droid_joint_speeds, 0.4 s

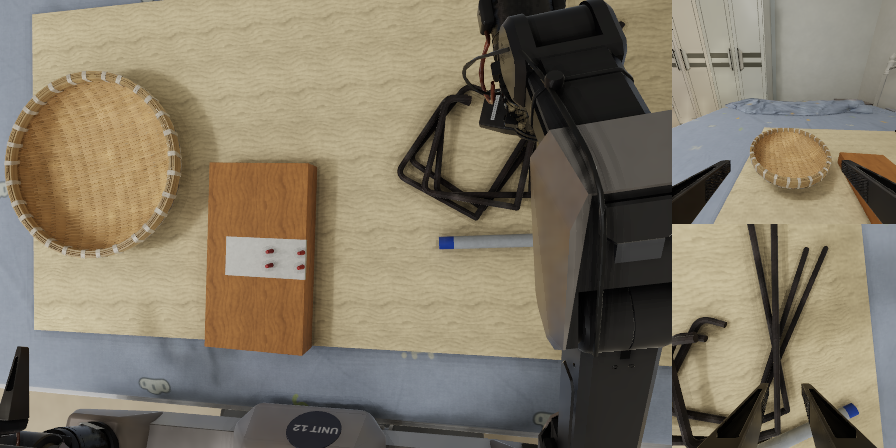R joints 8 125 -107 61 -11 21, 398 -314 95, -12 -16 -98, -23 -96 18, 28. L joints 1 2 -1 -4 2 0, 148 335 250, 96 1 -29, 2 -100 2, 94. Camera 297 -206 736, 0 22 -98, -2 -97 -22

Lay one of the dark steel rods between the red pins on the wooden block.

[-0.01, 0.12, 0.12, -0.26, 0.08, -0.05, 0.70, 0.00, 0.00, 0.00, 0.00, 0.00, 0.00, 0.00]
